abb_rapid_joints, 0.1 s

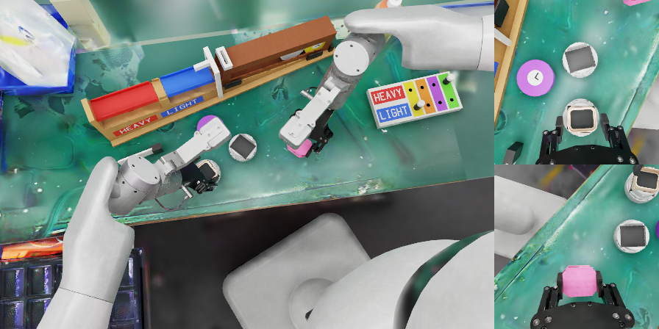R joints 82 52 -103 -100 30 15 59, 343 -102 75, -17 44 -88, 93 36 -1, 43. L joints -61 49 79 -97 -29 40 -47, 405 100 57, 6 -46 -88, -99 -14 0, 53. Camera 192 124 948, 19 -12 -97, -53 -85 0
T_ROB_R: MoveAbsJ [82.1,51.8,-103.4,-100.3,29.6,15.1,58.8], vmax, fine, tool0;
T_ROB_R: g_MoveTo 43.4;
T_ROB_L: MoveAbsJ [-61.0,49.0,79.2,-97.3,-29.3,39.5,-47.2], vmax, fine, tool0;
T_ROB_L: g_MoveTo 53.4;

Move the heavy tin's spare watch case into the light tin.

T_ROB_R: g_MoveTo 35.0;
T_ROB_L: MoveAbsJ [-60.3,48.6,79.5,-96.6,-29.0,38.9,-46.6], vmax, fine, tool0;
T_ROB_L: g_MoveTo 53.2;
